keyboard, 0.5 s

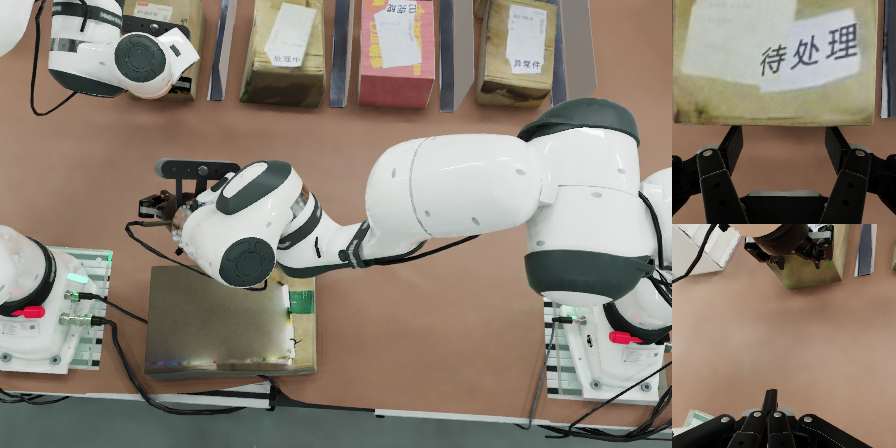R -282 982 371, -52 69 51, 85 50 18, 0. L -352 1081 649, -24 88 40, 96 27 -3, 72. Camera 1160, 1 95 31, 100 -1 0

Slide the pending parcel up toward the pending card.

L> x1
